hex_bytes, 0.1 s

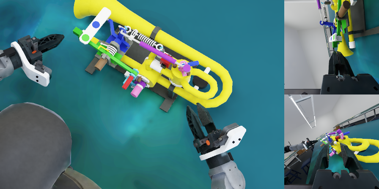R 114 764 259, -38 -15 91, 77 49 40, 26. L -195 773 438, 78 24 58, -23 97 -9, 0. Camera 949, 0 93 36, 100 0 0

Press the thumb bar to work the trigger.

800800800800800800B018437E67E17427C97A3FFF
